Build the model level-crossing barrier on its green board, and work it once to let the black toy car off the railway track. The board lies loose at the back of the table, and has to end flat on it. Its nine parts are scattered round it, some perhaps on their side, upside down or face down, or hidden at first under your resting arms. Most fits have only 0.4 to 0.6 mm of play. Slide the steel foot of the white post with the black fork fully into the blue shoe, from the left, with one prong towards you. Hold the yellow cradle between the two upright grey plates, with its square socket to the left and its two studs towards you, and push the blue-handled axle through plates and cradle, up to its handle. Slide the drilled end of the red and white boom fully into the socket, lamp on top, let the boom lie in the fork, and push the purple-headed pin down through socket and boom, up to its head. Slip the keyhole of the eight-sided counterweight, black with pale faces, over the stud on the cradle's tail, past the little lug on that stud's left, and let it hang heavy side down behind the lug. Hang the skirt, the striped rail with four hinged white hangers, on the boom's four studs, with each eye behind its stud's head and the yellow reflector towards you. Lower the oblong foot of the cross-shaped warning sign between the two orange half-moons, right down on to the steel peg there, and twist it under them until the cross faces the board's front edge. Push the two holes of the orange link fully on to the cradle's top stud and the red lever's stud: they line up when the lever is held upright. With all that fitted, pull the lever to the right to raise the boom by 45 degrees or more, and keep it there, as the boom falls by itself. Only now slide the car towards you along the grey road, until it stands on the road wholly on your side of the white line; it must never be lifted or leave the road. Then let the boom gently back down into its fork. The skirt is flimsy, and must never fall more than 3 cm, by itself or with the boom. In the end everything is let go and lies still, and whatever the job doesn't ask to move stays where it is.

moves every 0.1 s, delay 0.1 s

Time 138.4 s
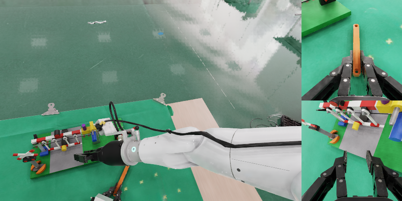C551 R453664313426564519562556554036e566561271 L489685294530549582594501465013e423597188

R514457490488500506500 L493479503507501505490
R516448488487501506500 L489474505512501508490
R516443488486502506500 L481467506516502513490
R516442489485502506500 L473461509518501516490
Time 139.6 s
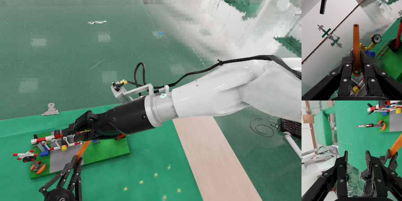C551 R458614306415552499552585505033e578531275 L457639304514501599570570489013e419595181

L480456497515501515490
L485460496513502512490
L492472496509502509490
L496481497506502506490
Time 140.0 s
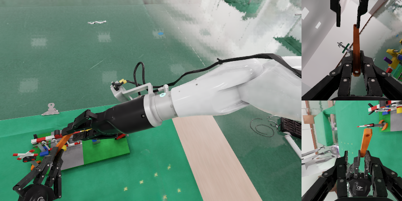C551 R457614306415552499552585505033e578530275 L449623302517485597555583503013e416594181

L498490498503501503490
L498495499
L500498500
L500498500
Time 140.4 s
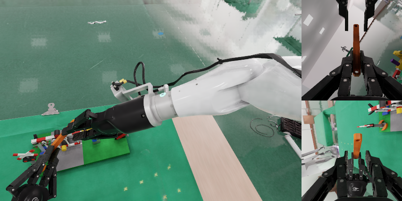C551 R457614306415552499552585504033e578530276 L448620302519483597552585505013e415593182

hold
L500498501
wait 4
R498502500
R496503500
R492506499500499500500
R489506498
R488506496
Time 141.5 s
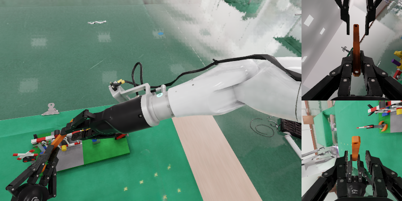C551 R456615307415552499552585505033e576531276 L448620302519482597552585506013e415593182

R488506497500498500500
R489506500
R489506498
R492505496
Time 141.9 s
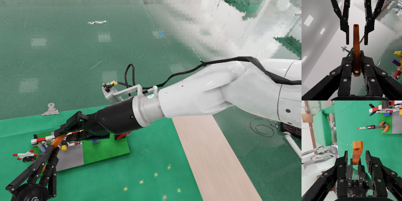C551 R451617307415552498552585506033e572533277 L448619302519482597552585506013e415593182

R494504498
R497502500
R498501500
hold
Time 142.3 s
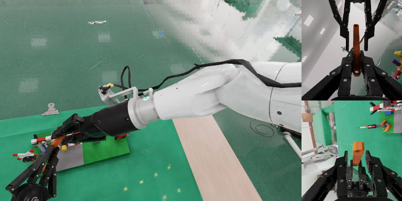C551 R449619306415552498552585505033e570534277 L448619302519482597552585506013e415593182

hold
hold
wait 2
R500500499500500500467
R500500499500500500467
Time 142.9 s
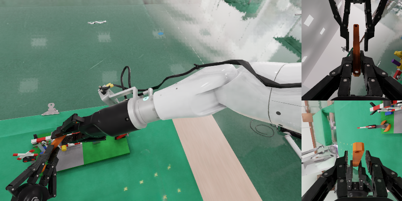C551 R449619306415552498552585506027e570535277 L448619302519482597552585506013e415593182

R500500500500500500479
R501500501500500500488
R501500501500500500488
R500500501500501500488
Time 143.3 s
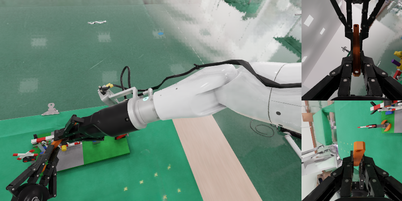C551 R449619306415552497552585506013e570535277 L448619302519482597552585506013e415593182

hold
hold
hold
hold
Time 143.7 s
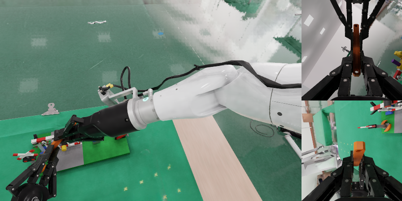C551 R449619306415552498552585505013e570535277 L448619302519482597552585506013e415593182

L500500499500500500515
L500500499500500500515
L500500499500500500513
hold
hold
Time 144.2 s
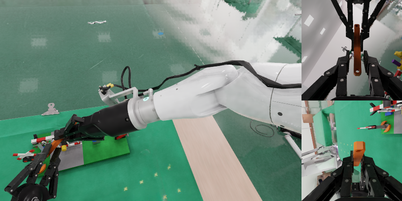C551 R449619306415552498552585505013e570535277 L448619302519482597552585506026e415593182

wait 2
L499501497
L499502493
L498503488
L497504485
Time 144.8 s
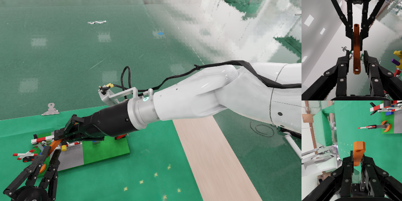C551 R449619306415552498552585505013e570535277 L448620300519482597552585506026e415593181

L496504484
L497503484
L498503487
L499503490e502501488
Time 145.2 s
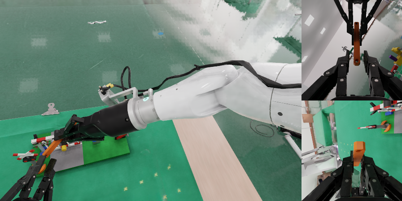C551 R449619306415552498552585505013e570535277 L447621294518482597552585506026e415594177

L499501495e502501491
L500502499
hold
hold
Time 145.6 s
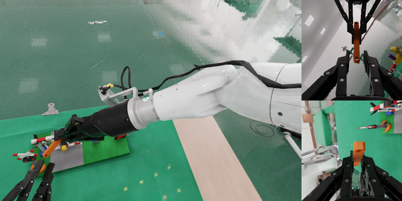C551 R449619306415552498552585505013e570534277 L447621292519482597552585506026e416594175

R503502500505496499490 L500501501500500500506
R506503500511492497490 L500501501500500500506
R512505501521486495490
R516506501529480494490
R521509503533475492490 L505500502500500497500
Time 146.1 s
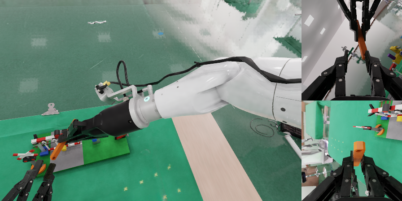C551 R453621306418557497553579532013e570532277 L447621292519482597552585506032e417594175

R522509503536472491490 L509501504500499494500
R522509503536470492490 L520503506499499488500
R522509502535470492490 L528505507498500484500e528513499
R524510504534469491490 L542509505496506481500e526511501
